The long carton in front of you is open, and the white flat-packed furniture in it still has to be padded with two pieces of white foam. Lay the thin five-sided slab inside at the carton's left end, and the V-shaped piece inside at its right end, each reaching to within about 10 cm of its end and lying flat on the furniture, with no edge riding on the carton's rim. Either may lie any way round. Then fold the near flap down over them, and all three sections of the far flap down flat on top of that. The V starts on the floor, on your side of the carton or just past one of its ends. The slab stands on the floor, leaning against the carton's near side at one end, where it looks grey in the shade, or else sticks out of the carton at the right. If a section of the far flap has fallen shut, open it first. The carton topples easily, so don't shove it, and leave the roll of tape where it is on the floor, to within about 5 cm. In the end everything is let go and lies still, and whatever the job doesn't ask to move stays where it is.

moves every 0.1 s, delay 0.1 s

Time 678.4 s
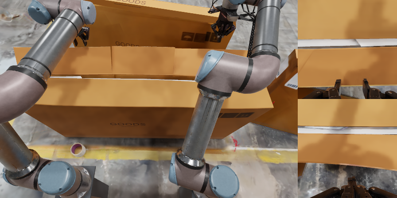C559 R598677450499598479400500503000 L416667435502600500400502503046

L592505557481500502500
L593513549484500502500
L576525532489500501500
L558534517493501501500
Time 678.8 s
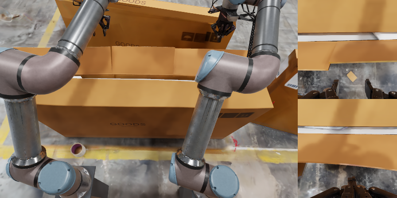C559 R598677450499598479400500503000 L439666449500599484400500503050

L536530507496501501500
L521523502
L511515501
L505510500
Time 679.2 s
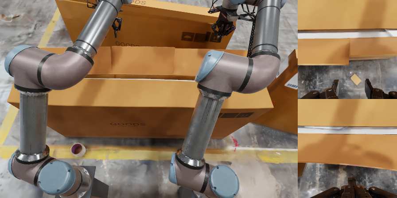C559 R598677450499598479400500503000 L449672452499598480400500503050

L502507500
L501504500
L500502500
hold
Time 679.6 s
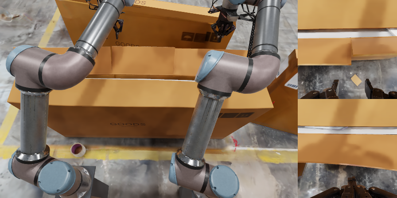C559 R598677450499598479400500503000 L451674452499598479400499504050

hold
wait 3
R499515497 L499513497
R499530494 L499528494
R499540489 L499538490
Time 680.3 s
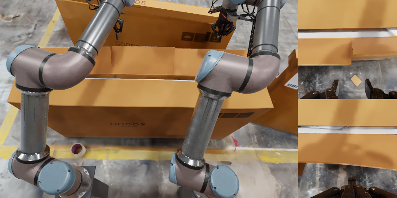C559 R598678450499598479400500503000 L450675452498598479400499504050

R499543486 L499542487
R499531478 L499531480
R500517472 L500519473
R500502468 L500505468
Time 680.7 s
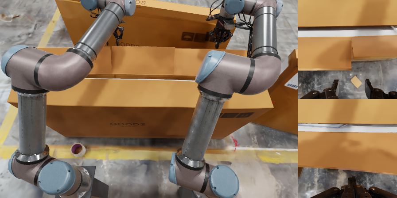C559 R597687447499598479400500503000 L450684449498598479400499504050

R500491466 L501494466
R500484466 L501487465
R500480465 L502483465
R500478465 L502481464
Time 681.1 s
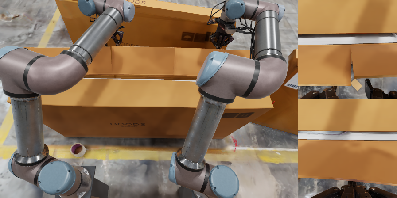C559 R597686439499598479400500503000 L450684441498598479400499504050

R500476464 L502480464
R500476458 L502481463
R499476453 L502482462
R499479447 L503484457
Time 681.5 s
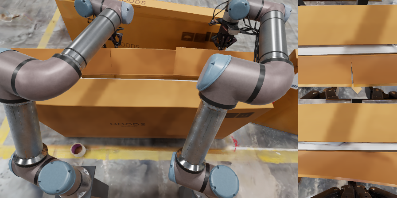C559 R597681431499598479400500503000 L450680433498598479400499504050

R499482444 L503486452
R499488441 L503490447500499498500
R499493440 L503494443
R499501439 L503501441500500496500
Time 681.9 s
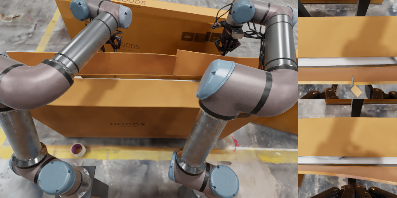C559 R596676418499598479400500503000 L450677422499598479400499503050

R499507439 L503506441500500494500
R499514441 L503513442500500492500
R499520442 L503519443500500490500
R499526445 L502525446500500488500
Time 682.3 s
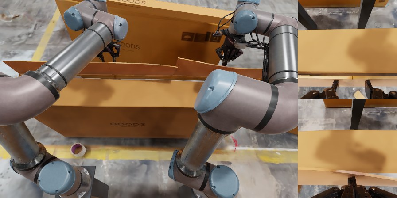C559 R595677404499598479400500503000 L450678408503598479400504503050

R499531448 L502530448500500487500
R499538452 L501536453500500488500
R499542456 L501541457500500488500
R499545462 L501542463500500490500
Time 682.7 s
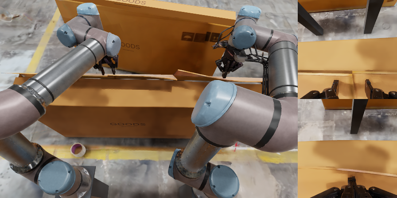C559 R595684391499598479400500503000 L450685396513597478401514503050

R500546466 L500542467500500491500
R500541474 L500537475500500494500
R500536480 L500533481500500496500
R500532486 L500529485
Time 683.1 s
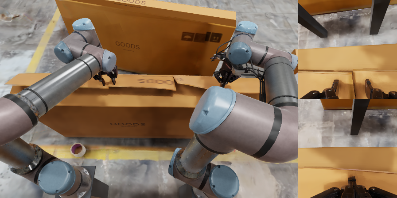C559 R594695383499598479400500503000 L450694388520596478402521503050

R500529489 L500527488
R500521492 L500520492
R500515495 L500513494
R500509497 L500508496
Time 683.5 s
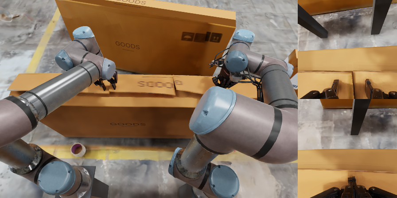C559 R594701381499598479400500503000 L450701385521595478403522503050

R500505498 L500505497
R500503498 L500503498
R500502499 L500502499
hold
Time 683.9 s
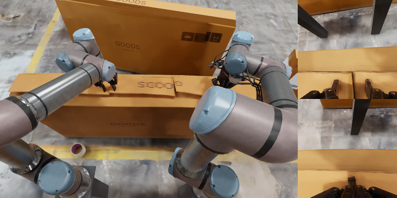C559 R594703380499598479400500503000 L450702385521595478403522503050

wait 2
R500487497 L500487497
R500474495 L500474495
R500453491 L500453491
R500435489 L501434489
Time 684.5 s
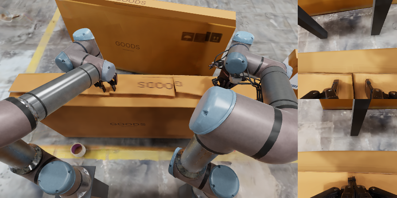C559 R594701379499598478400499503000 L449700384521595477403522503050

R500424486 L501423487
R500418485 L501417485
R500424486 L500424486
R500433488 L500432488
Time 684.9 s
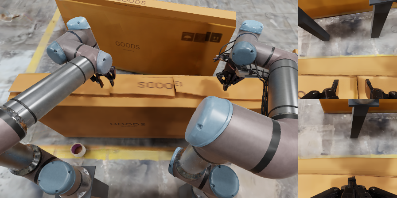C559 R594685376499598478400499503000 L450684381521595477403522503050

R500452491 L499452491
R500468494 L499468495
R500482497 L500481497
R500490499 L500489499
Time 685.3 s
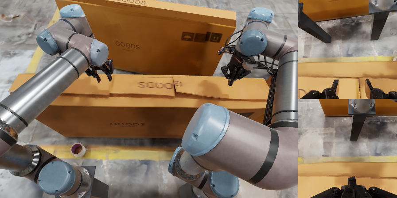C559 R594673374499598478400499503000 L450672378521595477403522503050

R500494500 L500494500
R500496500 L500496500
R500497500 L500497500
L500498500
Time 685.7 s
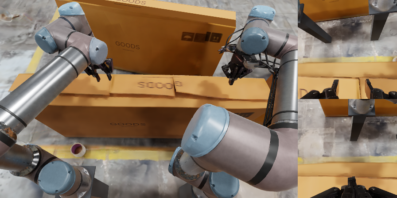C559 R594671374499598479400499503000 L450670378521595478403522503050

hold
hold
hold
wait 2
R500501500500500500540 L500501500500500500538
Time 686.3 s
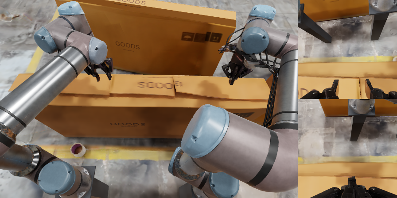C559 R594670374499598479400500503000 L450669378521595478403522503050

R500501500500500500540 L500501500500500500538
R500501500500500500540 L500501500500500500538
R500501500500500500540 L500501500500500500537
R500501500500500500540 L500501500500500500523
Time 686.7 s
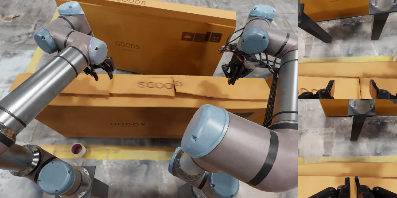C559 R594671374499598479400500503018 L450669378521595478403522503072

R500500500500500500540 L500501500500500500508
R500500500500500500540
R500500500500500500540
R500500500500500500540
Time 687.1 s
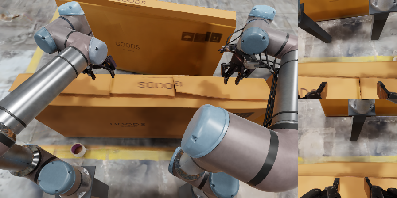C559 R594671374499598479400500503054 L450670378521595478403522503088

R500500500500500500527
R500500500500500500513
R500500500500500500508
hold
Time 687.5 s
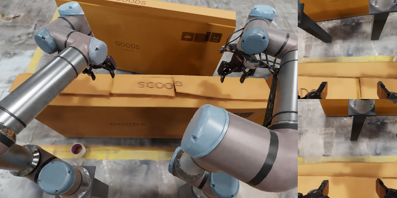C559 R594671374499598479400500503086 L450670378521595478403522503088

hold
hold
hold
hold
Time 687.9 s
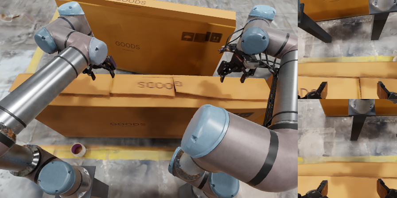C559 R594671374499598479400500503087 L450670378521595478403522503088

hold
hold
hold
hold
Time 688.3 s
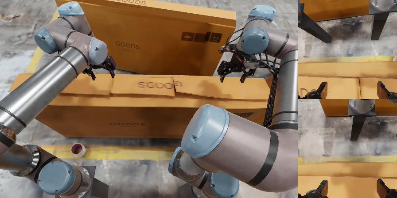C559 R594671374499598479400500503087 L450670378521595478403522503088

hold
hold
hold
hold
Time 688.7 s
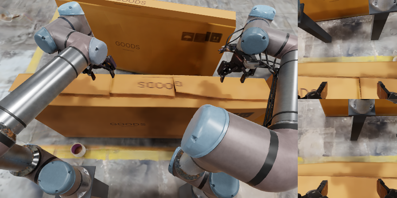C559 R594671374499598479400500503087 L450670378521595478403522503088

done
